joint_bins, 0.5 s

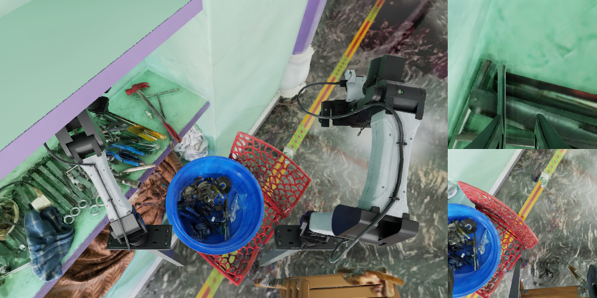R joints -13 76 99 -84 -6 -11, 273 -325 306, 47 0 -88, -1 -100 -1, 98. L joints 26 137 121 -56 7 37, 491 499 55, 32 2 -95, -19 -98 -9, 25. Camera -146 6 868, 49 -1 -87, 0 -100 1

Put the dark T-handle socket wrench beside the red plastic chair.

128 128 128 128 128 128 255 116 129 138 123 119 123 68
